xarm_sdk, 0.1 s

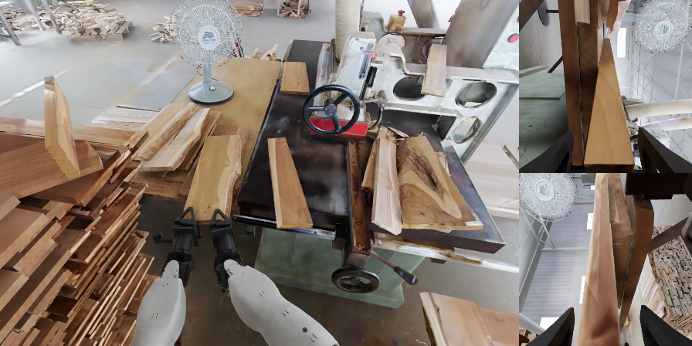R 682 190 18, 97 26 -1, -1 1 -100, 52. L 690 281 22, 100 -3 0, 0 0 100, 51. Base. Head 0 44. Camera 158 58 724, 72 -1 -69, -1 -100 0
right.set_servo_cartesian([682.4, 189.5, 18.1, -90.4, 0.7, -75.0])
right.set_gripper_position(492)
left.set_servo_cartesian([690.0, 281.3, 22.2, 90.2, 0.3, 88.2])
left.set_gripper_position(484)
base.move(0.0, 0.0, 0.0)
head.move(-0.1, 43.7)

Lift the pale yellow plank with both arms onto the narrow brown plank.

right.set_servo_cartesian([693.1, 185.3, 22.7, -89.7, -0.1, -75.3])
right.set_gripper_position(491)
left.set_servo_cartesian([696.6, 280.6, 22.3, 90.2, 0.3, 88.2])
left.set_gripper_position(497)
base.move(0.3, 0.0, 0.0)
